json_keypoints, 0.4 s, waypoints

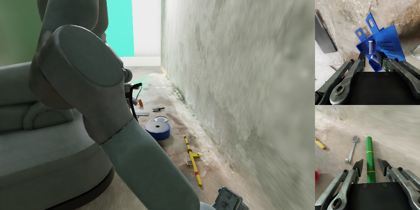R 277 -586 21, 70 11 -71, 15 -99 -1, 45. L 277 267 55, 0 0 -100, -67 -74 0, 29. Camera -104 -749 558, 49 79 -36, 85 -52 0
{"right": {"points": [193.2, -599.4, 106.5, 271.9, -554.2, 21.5, 281.5, -618.6, 21.0]}, "left": {"points": [277.2, 267.2, 174.8, 261.0, 249.0, 54.8, 293.6, 285.4, 54.8]}}

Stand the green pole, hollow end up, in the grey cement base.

{"right": {"points": [193.2, -599.6, 99.4, 275.5, -576.0, 14.7, 278.4, -595.8, 14.4]}, "left": {"points": [277.1, 267.0, 174.9, 261.1, 249.2, 54.9, 293.1, 285.0, 54.9]}}
